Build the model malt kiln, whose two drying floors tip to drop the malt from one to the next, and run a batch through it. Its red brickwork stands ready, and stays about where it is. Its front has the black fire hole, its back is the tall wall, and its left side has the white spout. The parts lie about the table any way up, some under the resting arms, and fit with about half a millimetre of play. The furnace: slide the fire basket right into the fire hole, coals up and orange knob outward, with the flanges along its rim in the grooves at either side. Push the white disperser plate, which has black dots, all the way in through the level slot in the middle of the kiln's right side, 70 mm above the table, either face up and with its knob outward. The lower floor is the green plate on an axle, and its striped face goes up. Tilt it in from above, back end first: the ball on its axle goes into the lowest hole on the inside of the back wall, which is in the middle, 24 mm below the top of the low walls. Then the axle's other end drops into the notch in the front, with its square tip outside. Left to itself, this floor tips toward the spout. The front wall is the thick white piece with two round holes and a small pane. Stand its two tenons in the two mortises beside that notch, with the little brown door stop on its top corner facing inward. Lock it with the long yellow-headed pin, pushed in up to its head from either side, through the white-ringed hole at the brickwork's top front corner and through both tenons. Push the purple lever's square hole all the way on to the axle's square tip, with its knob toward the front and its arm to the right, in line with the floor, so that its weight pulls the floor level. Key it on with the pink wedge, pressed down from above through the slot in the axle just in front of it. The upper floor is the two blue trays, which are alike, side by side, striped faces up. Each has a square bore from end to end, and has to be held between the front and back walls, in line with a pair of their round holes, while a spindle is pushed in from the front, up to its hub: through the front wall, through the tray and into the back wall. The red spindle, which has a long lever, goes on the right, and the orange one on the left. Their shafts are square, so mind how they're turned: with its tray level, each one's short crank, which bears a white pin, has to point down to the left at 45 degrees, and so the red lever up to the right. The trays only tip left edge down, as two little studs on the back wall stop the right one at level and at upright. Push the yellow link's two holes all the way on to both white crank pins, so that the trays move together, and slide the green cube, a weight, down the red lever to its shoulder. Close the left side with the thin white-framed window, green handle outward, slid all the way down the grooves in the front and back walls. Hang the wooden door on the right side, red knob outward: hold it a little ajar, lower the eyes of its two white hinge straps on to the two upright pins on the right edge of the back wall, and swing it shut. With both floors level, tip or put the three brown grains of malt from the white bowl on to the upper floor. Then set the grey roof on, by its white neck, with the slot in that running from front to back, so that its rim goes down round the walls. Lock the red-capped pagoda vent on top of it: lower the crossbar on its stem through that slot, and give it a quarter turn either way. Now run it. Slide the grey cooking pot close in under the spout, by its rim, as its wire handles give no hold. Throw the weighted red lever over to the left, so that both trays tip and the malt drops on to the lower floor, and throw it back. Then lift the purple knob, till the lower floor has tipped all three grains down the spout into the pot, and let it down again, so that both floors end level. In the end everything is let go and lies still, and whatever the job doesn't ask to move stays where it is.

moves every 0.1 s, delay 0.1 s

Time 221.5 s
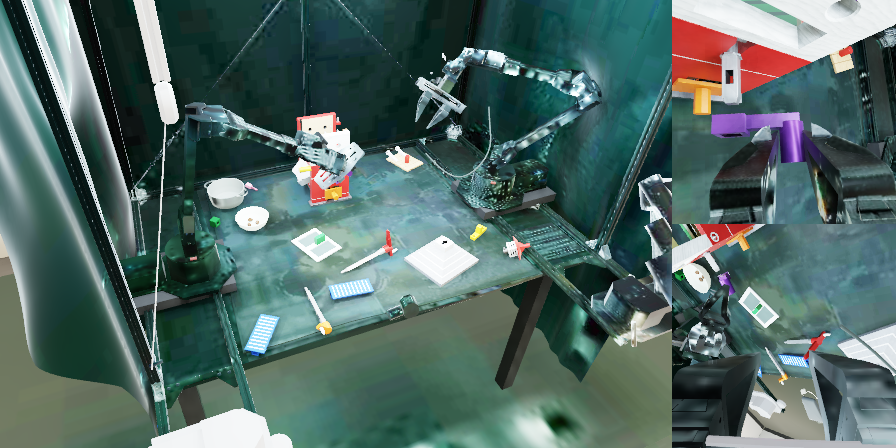C538 R562663571448581473415451519033 L511698561527561574573437525017

hold
L499499502
L497499503
L497500504
L498500505
L499500504
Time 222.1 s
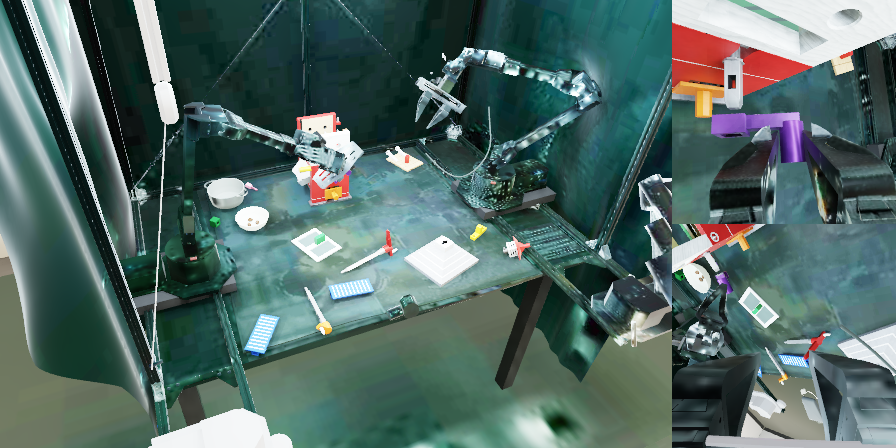C538 R562663571448581473415451519033 L510698562527561574573436526017

L500500502
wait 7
L501499502
L500499503
L500499504
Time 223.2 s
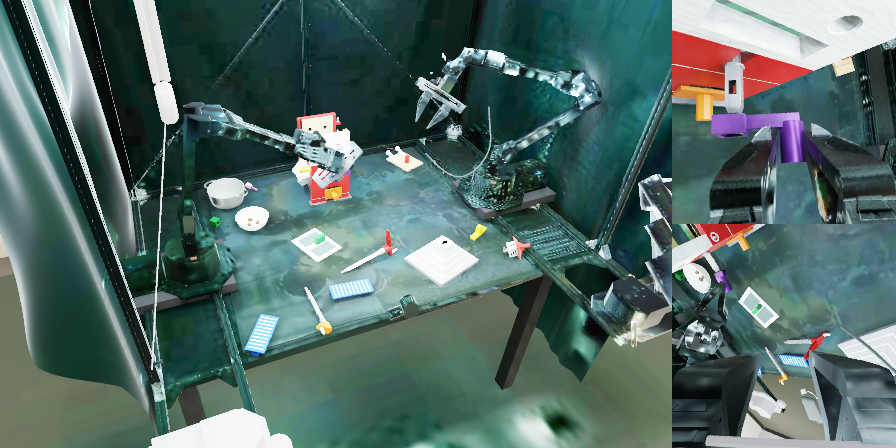C538 R562663571448581473415451519033 L510698563527561574573437525017

L500499504
L500499504
L500499504
L499499505
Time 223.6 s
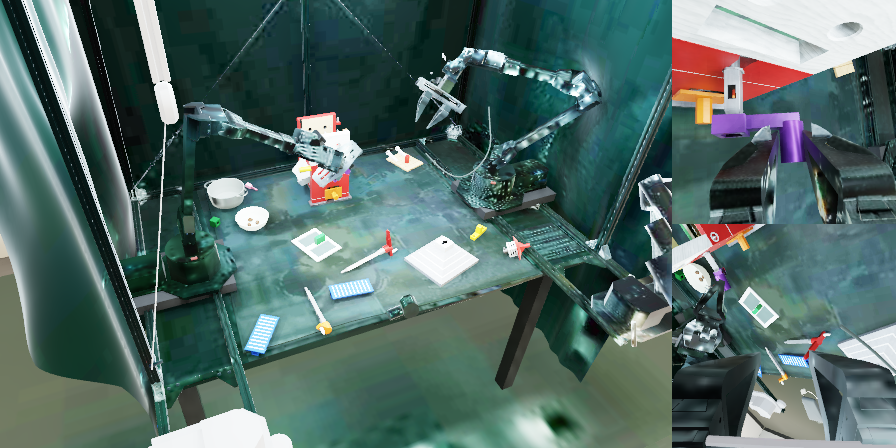C538 R562663571448581473415451519033 L510698563527561574573437525017

L499499505
L497499508
L500500500
L500500500500500500490
hold
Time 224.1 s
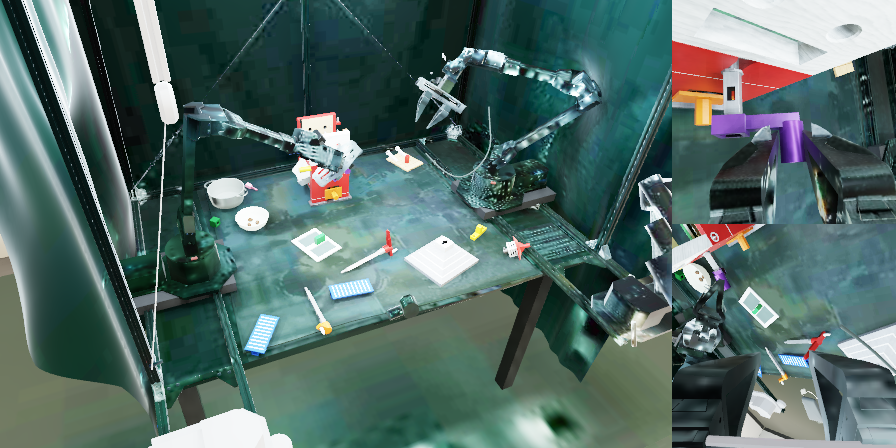C538 R562663571448581473415451519033 L510698564528561574574437524017

hold
L500500501
L499500503
L499500503
L498500504
L498500504
L500500500
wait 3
L501500498
L502500497
L503500494
L504500492
L504500492
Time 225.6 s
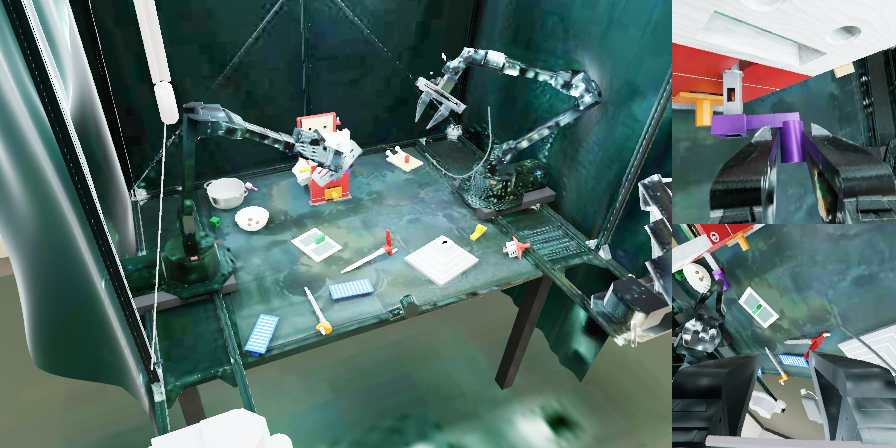C538 R562663571448581473415451519033 L510698564527561574574437525017

L504500494
L504500495
L503500496
L504500496
L504500496
L503500496
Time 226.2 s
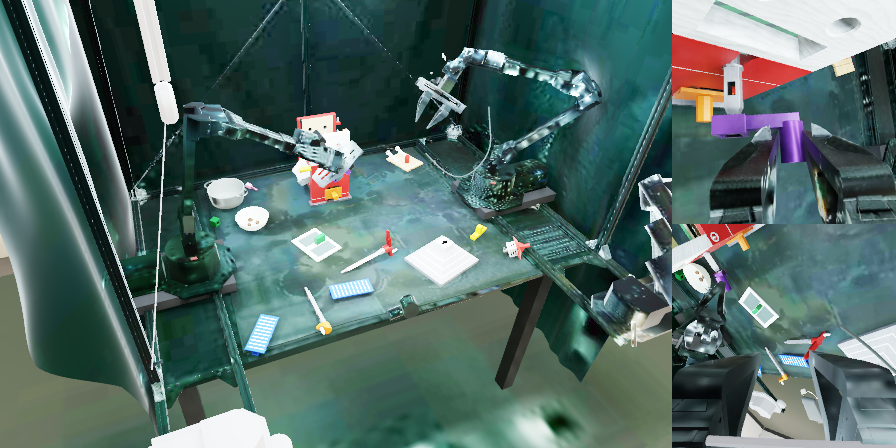C538 R562663571448581473415451519033 L510698562527561574574437525017

L502500498
hold
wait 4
L499501502498501500490
L498500503497502499490
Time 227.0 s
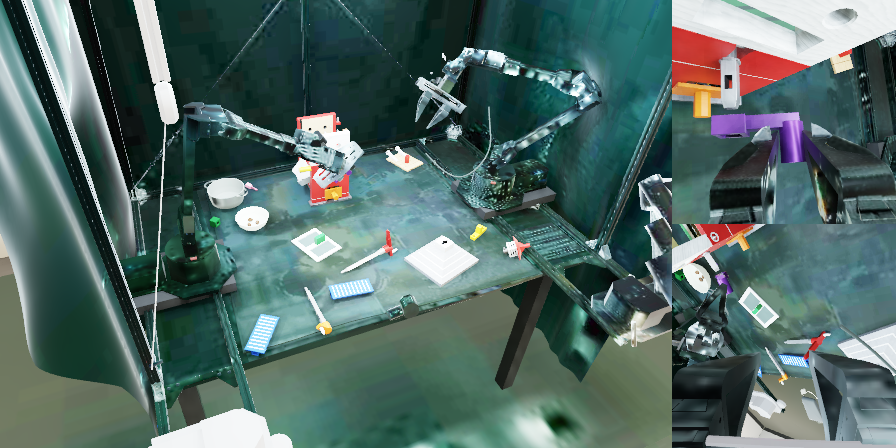C538 R562663571448581473415451519033 L511698562528562574573437525017

L498499503
L496498505
L496497504
L497497503
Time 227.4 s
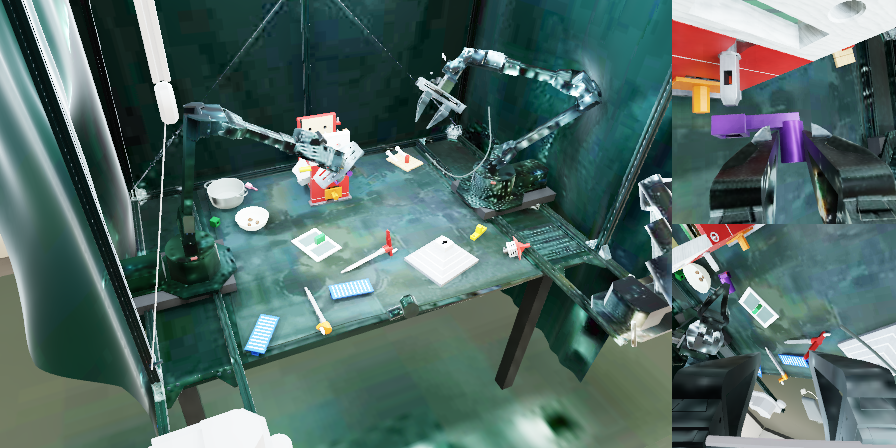C538 R562663571448581473415451519033 L511699562530563572573437525017

L496497503
L496496503
L497498502
L497500501
hold
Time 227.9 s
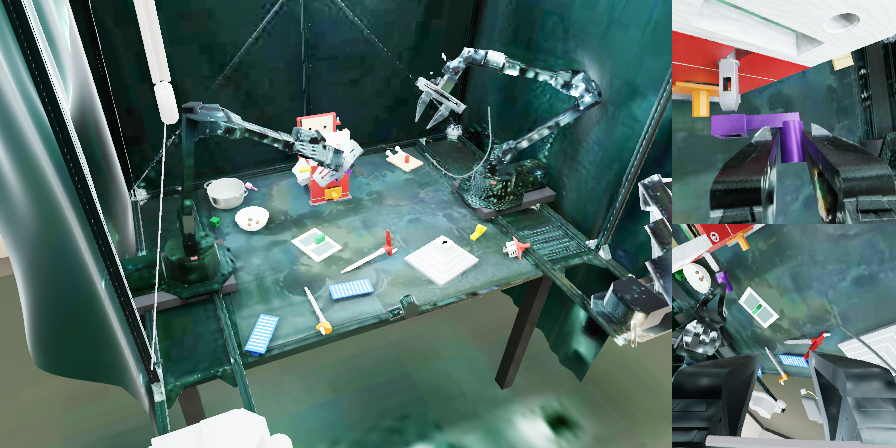C538 R562663571448581473415451519033 L511698562530563572573436525017

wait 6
L500501501
L499500503501500501490
L499500504
L499500504
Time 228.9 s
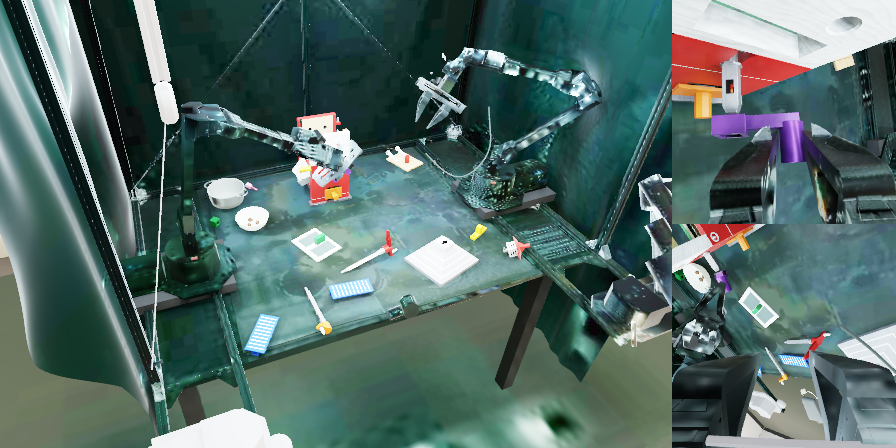C538 R562663571448581473415451519033 L510698563529563572574437525017

L499500504
L499500504
L499500504
L500500504
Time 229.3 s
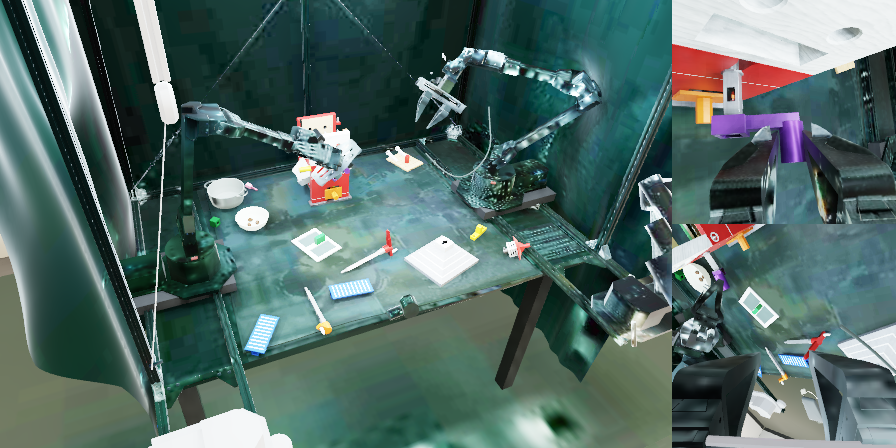C538 R562663571448581473415451519033 L509698564529563572574437525017

L499500506
L497500508
L497500510
L500500500500500500490
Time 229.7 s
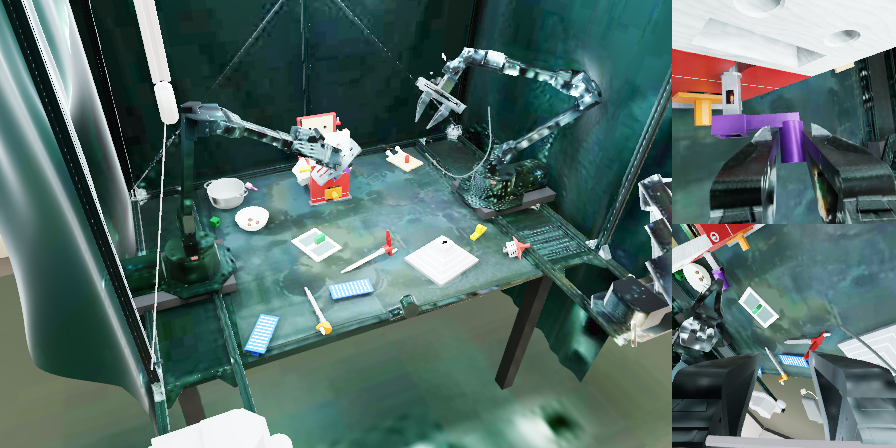C538 R562663571448581473415451519033 L509697565530562572574437524017

L500500500
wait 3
L501500501
L500501503500499500490
L499501506
L498501508
L498501510
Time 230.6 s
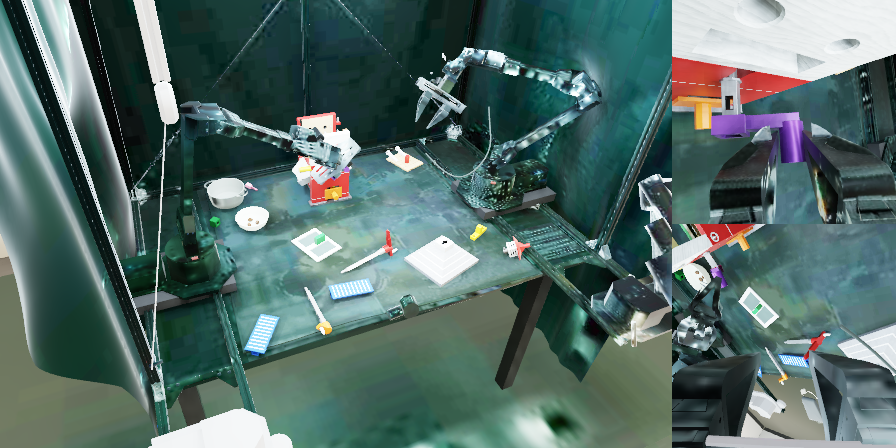C538 R562663571448581473415451519033 L509697565530563572574437524017

L497501512
L496501514
L496501514
L500500500500500500490
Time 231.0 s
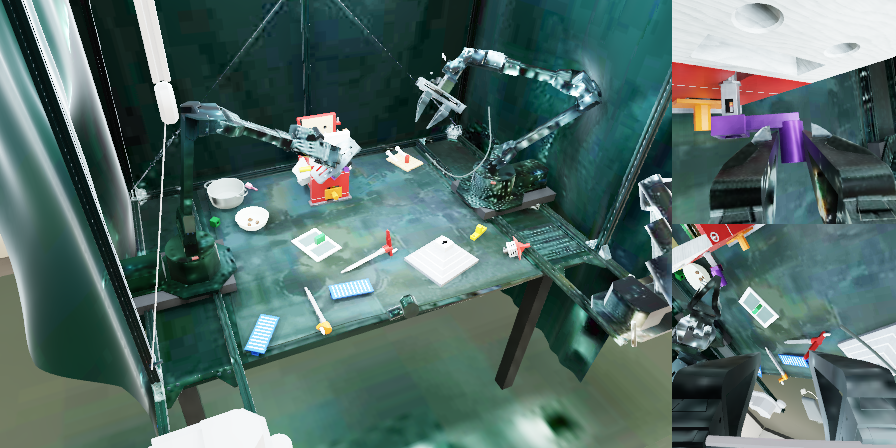C538 R562663571448581473415451519033 L509697566531563571574437523017

L500500500
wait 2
L499501503
L498501505
L497501507
L495501511
L495501512
L500500500500500500490
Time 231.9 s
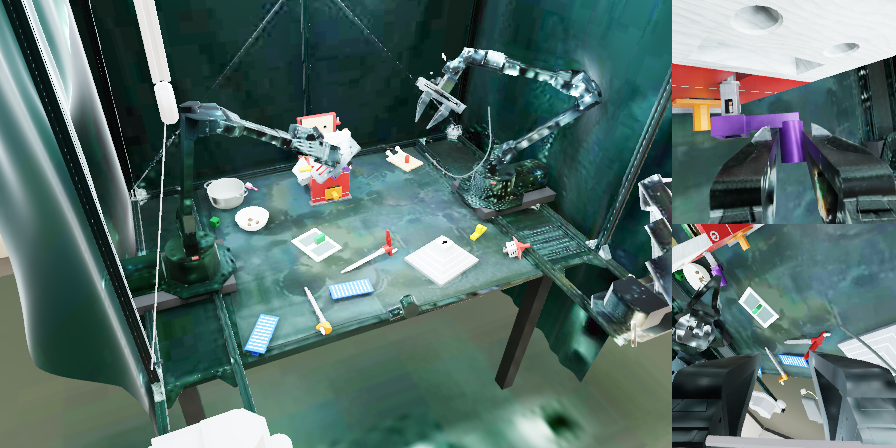C538 R562663571448581473415451519033 L510697566532563571574437522017

L500500500
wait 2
L499501503
L498502505500498501490
L498502508
L497501510
L496502511
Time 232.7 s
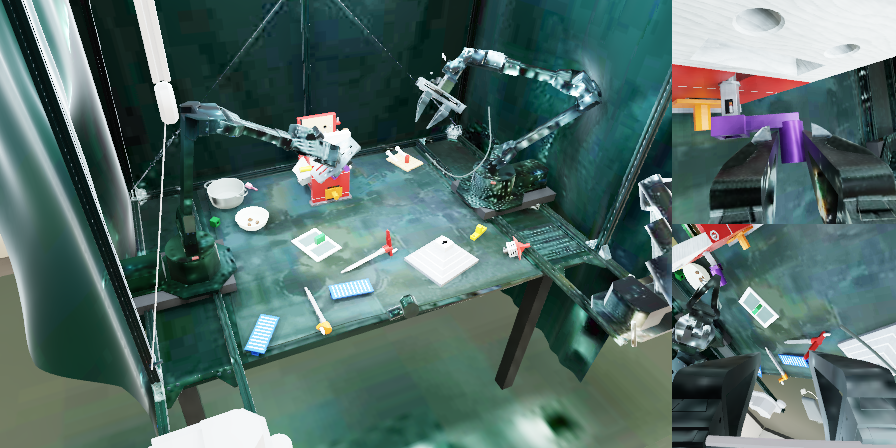C538 R562663571448581473415451519033 L509697566531563571574437523017

L496502514
L495501517
L494502517
L493501519
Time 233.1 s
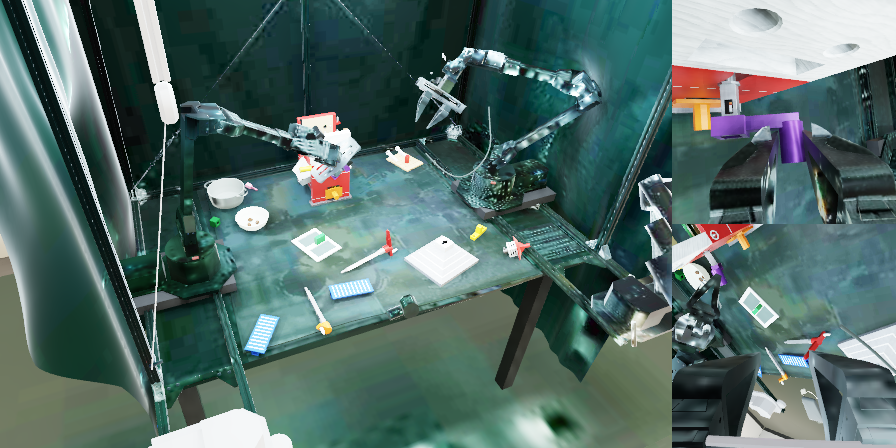C538 R562663571448581473415451519033 L510697566532563570574437523017

L492502520
L492502520
L492501520
L492501518
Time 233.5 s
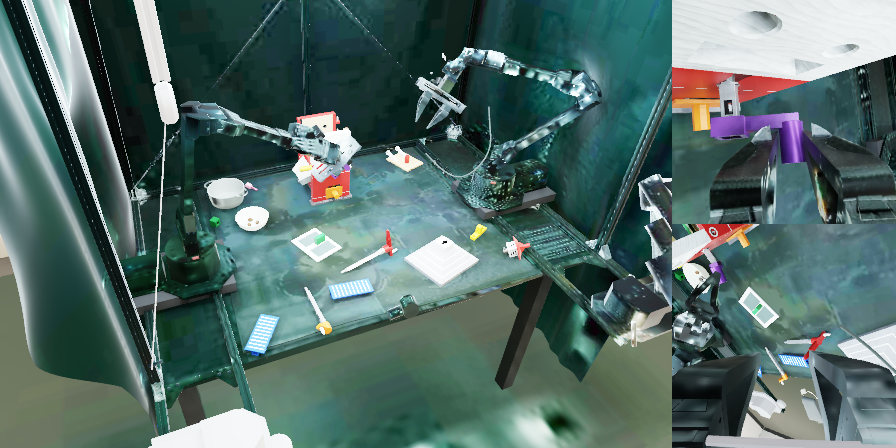C538 R562663571448581473415451519033 L510697568533563570574437522017

L492501517
L491502517
L491502517
L492502516
L492502516
L492502516
L492502516
L493502514501497500490
L494502512501497500490
L495502510501497501490
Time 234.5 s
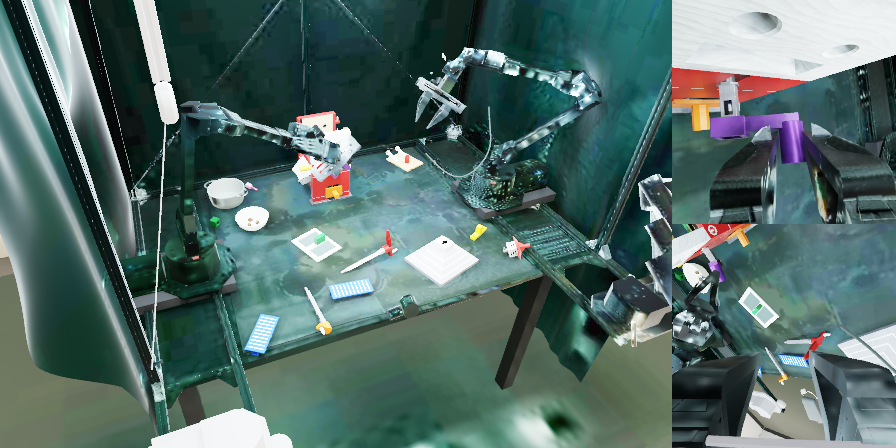C538 R562663571448581473415451519033 L510697568533563570574436522017

L496502508501497501490
L497502506501497501490
L499502504501497500490
L498502508
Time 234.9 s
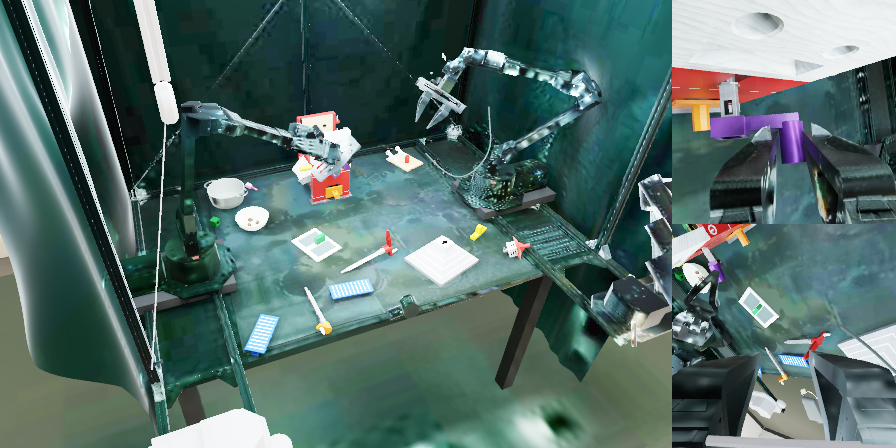C538 R562663571448581473415451519033 L510697568532562571573436523017

L497502510
L497501511
L496502514
L494501517
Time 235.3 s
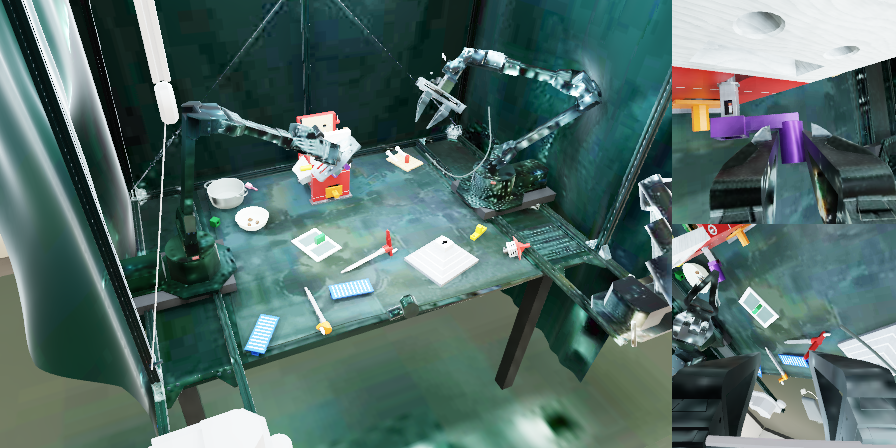C538 R562663571448581473415451519033 L510697568532562571573436523017

L493502518
L492501519
L492501521
L491501521500497501490
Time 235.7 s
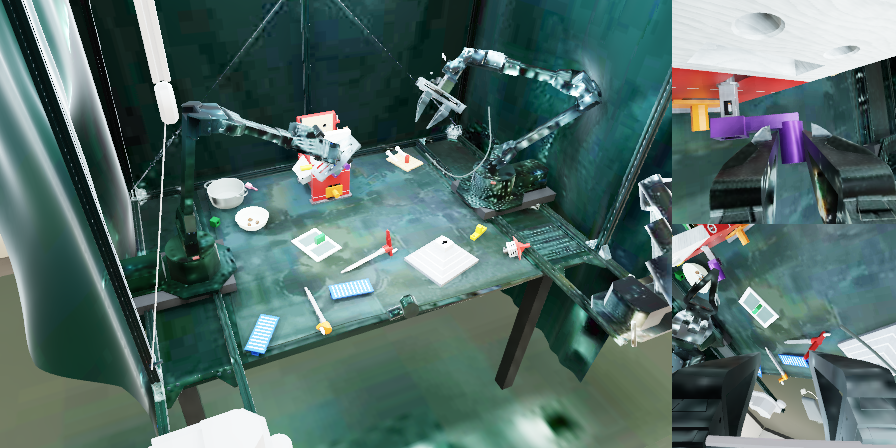C538 R562663571448581473415451519033 L510697569533563571573436523017

L490501522500497501490
L491501520501497501490
L491502518501497501490
L491502517501497501490
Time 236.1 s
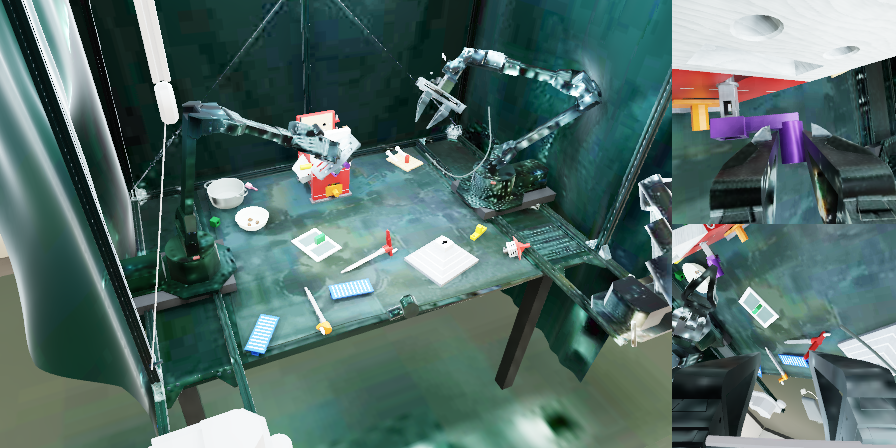C538 R562663571448581473415451519033 L510697570533563570574436523017

L491501516501497501490
L491501516501497501490
L491501516501497501490
L491501516501497501490
L491501515501497501490
L492501513501497501490
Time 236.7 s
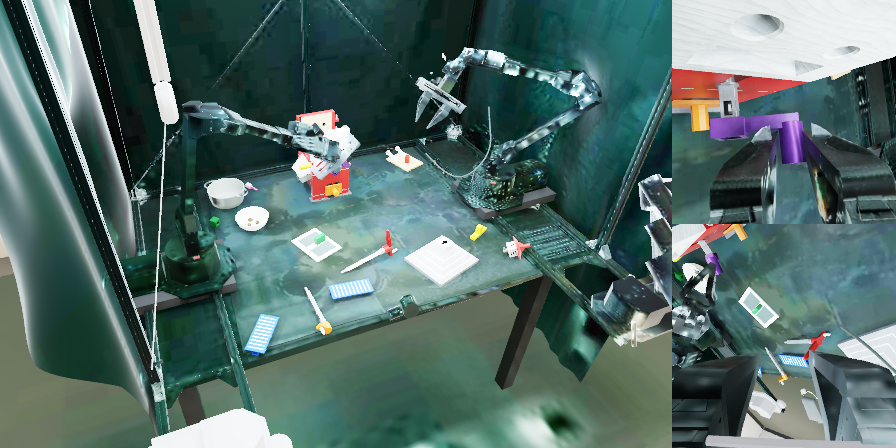C538 R562663571448581473415451519033 L509697571533563571573436523017

L493501512
L493501511
L493500512
L493501512
L493501509500498500490
L494501507
L495501505499499500490
L495501503498499500490
L494501505
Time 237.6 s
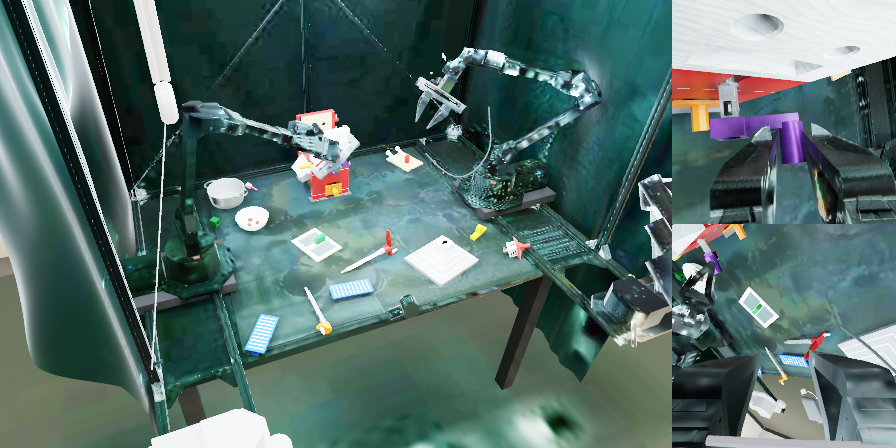C538 R562663571448581473415451519033 L509697572533563570574436523017

L494501507
L494501509
L493501512
L492501511
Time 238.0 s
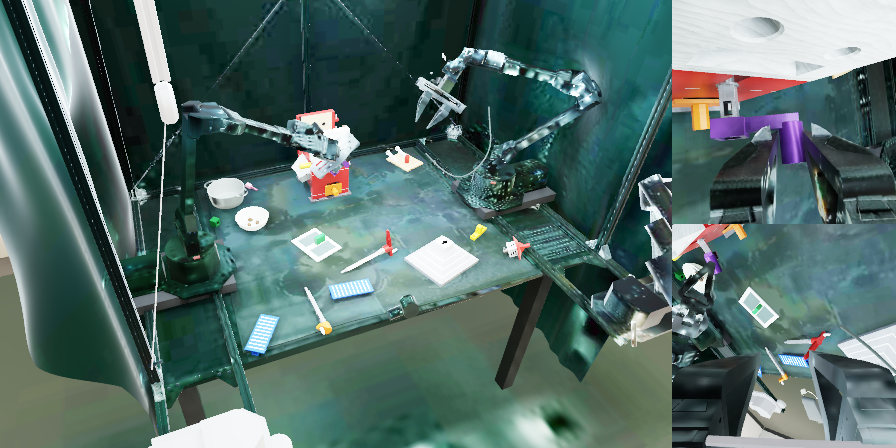C538 R562663571448581473415451519033 L509697572534564569574436523017

L493501511
L493501510
L493501511
L493501510
L492501510
L493501511
L493501511
L492501510
L492501510
L493501511
L493501509500498500490
L493502506499499500490
L494501504
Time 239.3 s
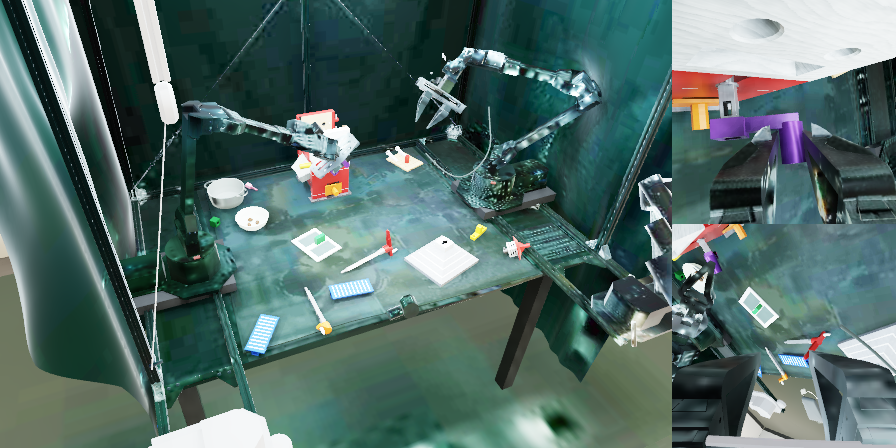C538 R562663571448581473415451519033 L509697572534564569573436523017

L494501502499499499490
L494501504
L493501507
L493501508
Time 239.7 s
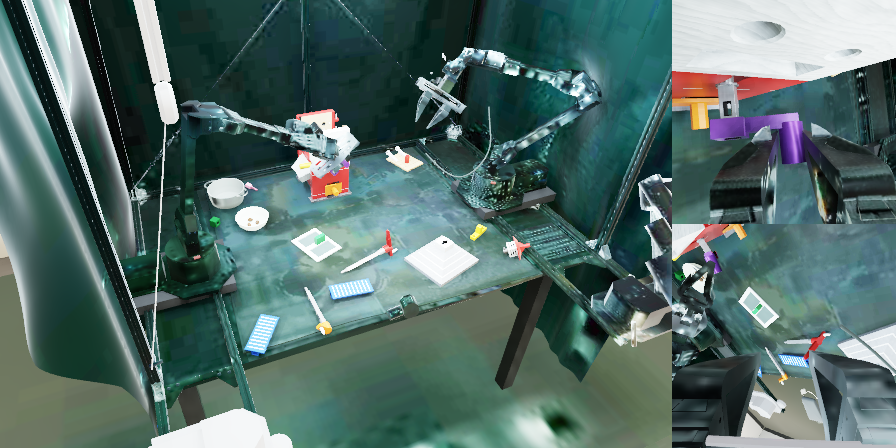C538 R562663571448581473415451519033 L509697572535564568573436523017

L492501510
L492501510
L492501509
L492501509
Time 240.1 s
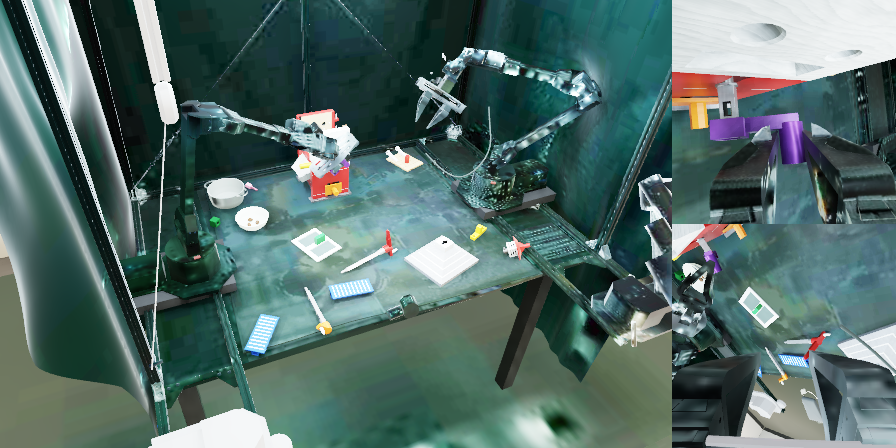C538 R562663571448581473415451519033 L509697572536564568573435523017

L492501509
L492501509
L492501509
L492501509
L492501509
L492501508
L492501509
L493501507499499501490
L494501505
L494501504
L495501503500499500490
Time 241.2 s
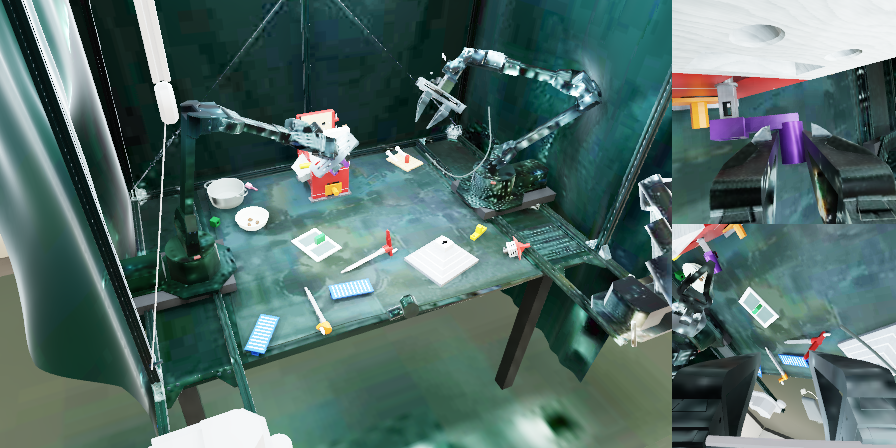C538 R562663571448581473415451519033 L509697572536565567574436522017

L495501505
L494501507
L493501508
L492501509
L492501509
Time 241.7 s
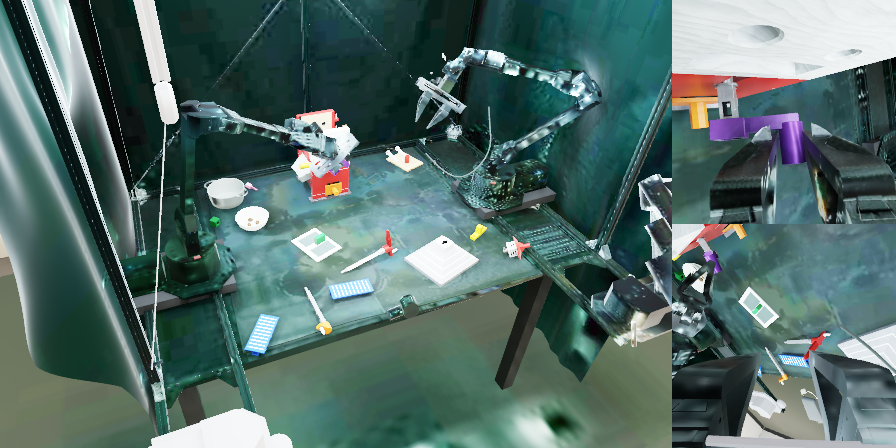C538 R562663571448581473415451519033 L509697572536565567574436522017

L492501508
L493501508
L493501508
L493501508
L493501508
L493501508
L493501508
L494501505
L496501501
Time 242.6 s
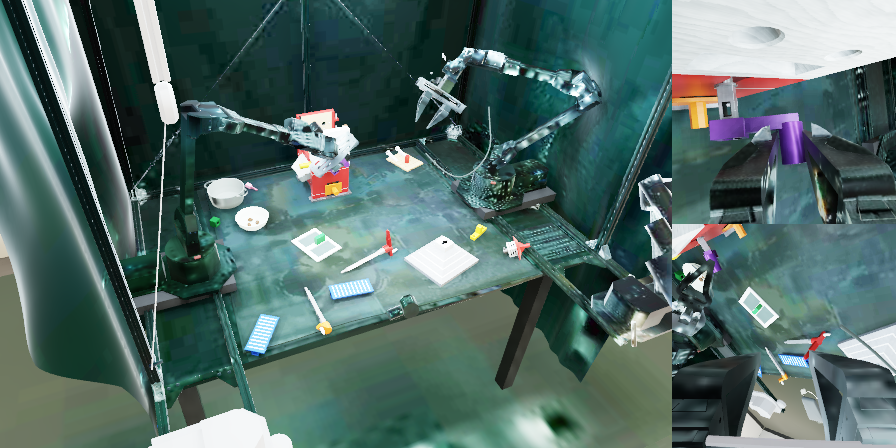C538 R562663571448581473415451519033 L509697572537565567573436522017

L497502497
L499502494500499500490
L500502491
L502501488
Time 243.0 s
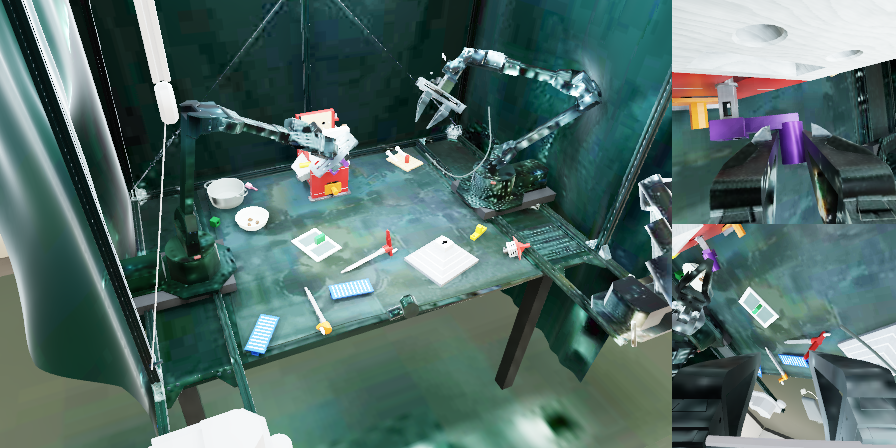C538 R562663571448581473415451519033 L509697573536564568573435522017

L503501485
L505502482
L507502480
L509501478
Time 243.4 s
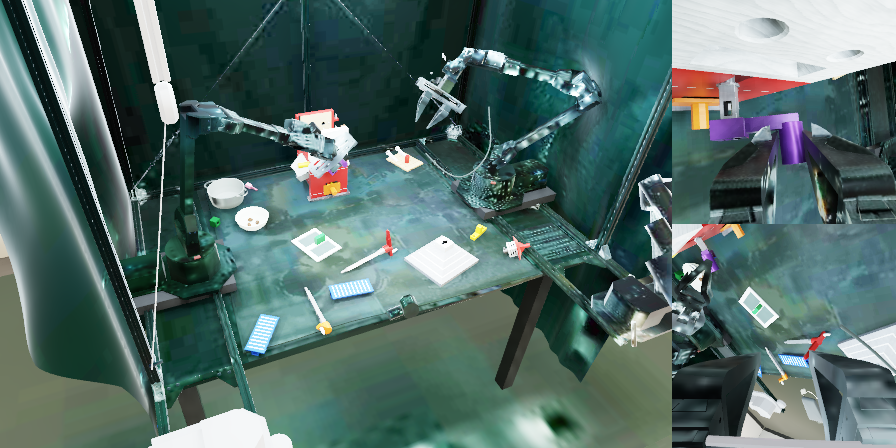C538 R562663571448581473415451519033 L508697572534564569573436523017

L510501477
L511501476498503499490
L511501478498503499490
L512500478499503499490
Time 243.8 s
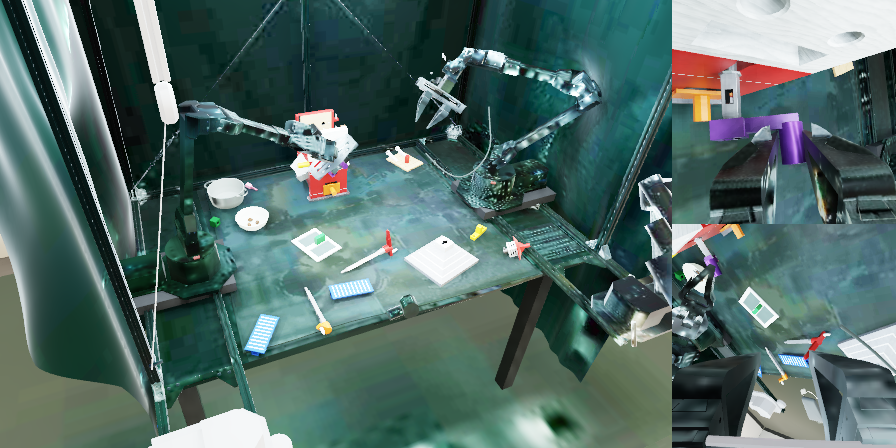C538 R562663571448581473415451519033 L508698570533564569573436524017

L512500478499503499490
L512500478499503499490
L511499480499503498490
L510499483499503498490
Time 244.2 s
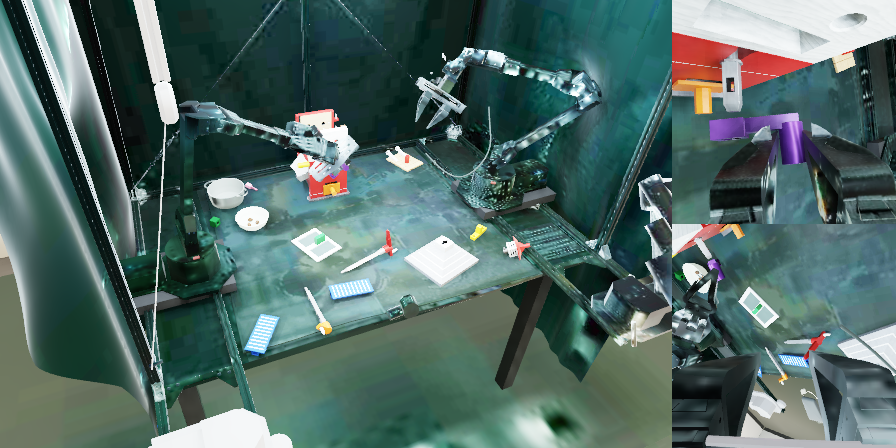C538 R562663571448581473415451519033 L509698568533565569573437524017

L510499484499503499490
L511498484499503499490
L510499484500503499490
L509499487500503499490
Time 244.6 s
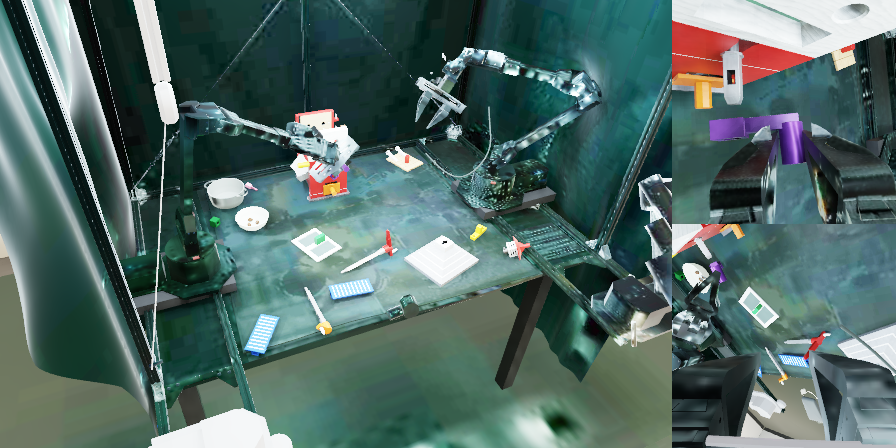C538 R562663571448581473415451519033 L510698566534565568573436524017

L505499492
L501500497
hold
hold
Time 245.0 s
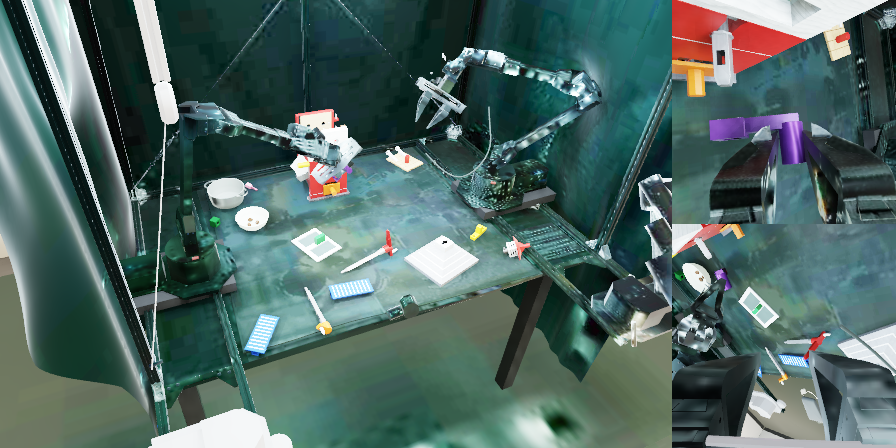C538 R562663571448581473415451519033 L511698564535565568573436523017

hold
hold
R492497504498503500505 L501500498
R485493507496506499505 L502501497502499501490
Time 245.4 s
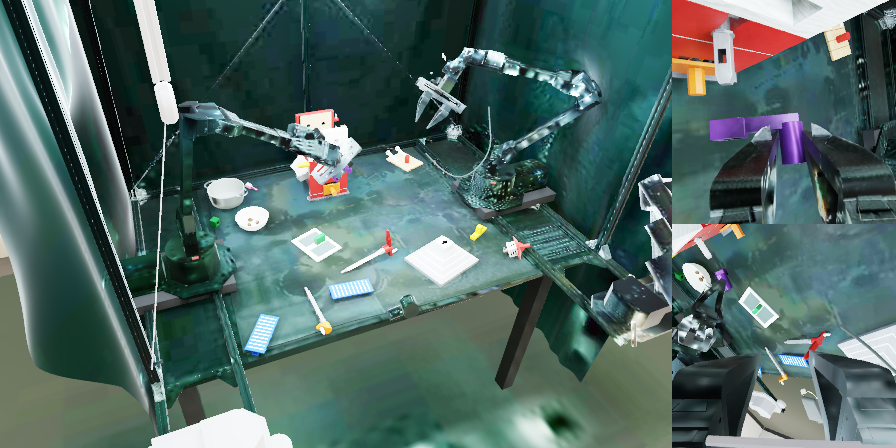C538 R562664571448581473415452520035 L511698564536565568573436523017

R474488513493510499500 L502500496502498501490
R467486518492513499500 L503501495503498501490
R472487516494512500500 L502502498
R471488517493511500500 L502503498502499502490
